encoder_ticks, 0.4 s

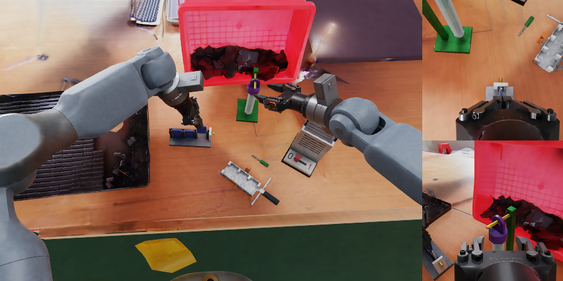R joints 18 27 -61 94 83 -20 -5, 649 -186 190, 66 52 -54, 59 -81 -5, 55. L joints -34 -72 84 -59 -47 23 60, 589 -1 87, -4 -35 -94, -100 9 1, 3. Camera 155 0 901, 43 -3 -90, -5 -100 1
2251,2356,1353,3115,2988,1825,1992,55,1657,1227,3005,1376,1510,2313,2725,3

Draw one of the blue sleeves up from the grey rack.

2304,2312,1374,3188,2968,1782,1968,56,1654,1280,2964,1344,1444,2373,2701,0
